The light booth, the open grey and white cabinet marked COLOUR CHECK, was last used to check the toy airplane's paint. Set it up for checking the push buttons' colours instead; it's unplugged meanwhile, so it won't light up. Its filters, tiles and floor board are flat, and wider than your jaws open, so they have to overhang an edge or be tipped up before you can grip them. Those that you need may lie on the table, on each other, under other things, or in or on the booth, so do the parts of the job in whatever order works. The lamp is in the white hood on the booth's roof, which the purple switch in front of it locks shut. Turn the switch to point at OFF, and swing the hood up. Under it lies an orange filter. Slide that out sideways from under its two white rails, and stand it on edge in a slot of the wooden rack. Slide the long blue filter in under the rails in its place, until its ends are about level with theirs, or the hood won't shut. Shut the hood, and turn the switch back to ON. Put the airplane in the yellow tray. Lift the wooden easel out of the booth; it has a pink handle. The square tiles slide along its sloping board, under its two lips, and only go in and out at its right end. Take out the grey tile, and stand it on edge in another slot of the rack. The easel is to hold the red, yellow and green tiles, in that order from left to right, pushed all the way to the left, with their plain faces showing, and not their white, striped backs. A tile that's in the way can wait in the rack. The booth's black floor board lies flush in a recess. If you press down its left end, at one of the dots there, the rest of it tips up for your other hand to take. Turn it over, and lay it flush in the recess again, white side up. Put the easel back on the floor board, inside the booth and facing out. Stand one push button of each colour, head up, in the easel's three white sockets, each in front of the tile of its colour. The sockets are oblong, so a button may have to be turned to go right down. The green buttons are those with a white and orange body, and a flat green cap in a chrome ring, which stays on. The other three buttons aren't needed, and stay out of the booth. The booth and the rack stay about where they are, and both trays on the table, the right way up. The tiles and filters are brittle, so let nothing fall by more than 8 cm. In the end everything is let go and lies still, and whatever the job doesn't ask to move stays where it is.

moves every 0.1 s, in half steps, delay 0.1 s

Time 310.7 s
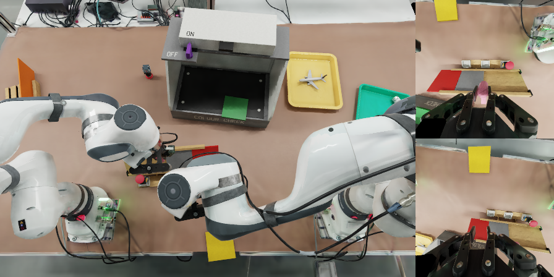C570 R490705287507598521402510485030e599601280 L452714309501600501400501490026e352594270

R556498525476552516500 L495524493
R556500527479554514505 L495524493
R558502529479554514505 L495524493
R556502529479554512506 L495524493
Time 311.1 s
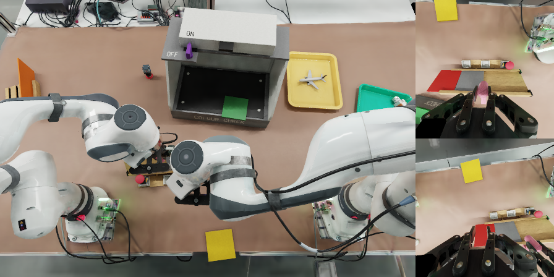C570 R495705289506600505401505509035e605599281 L452714309501600501400501490026e352594270

R556504529479554512500 L495524493
R555506531481556512500 L495524493
R555508531481556512500 L495524493
R555508531481556510500 L495524493
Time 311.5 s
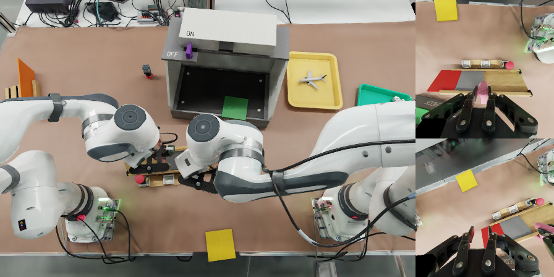C570 R499706292501600490406504533036e610597281 L452714309501600501400501490026e352594270

R555510533479556510500 L495524493
R553510533479556510500 L495524493
R553512535479556510500 L495524493
R553516535479556510500 L495524493
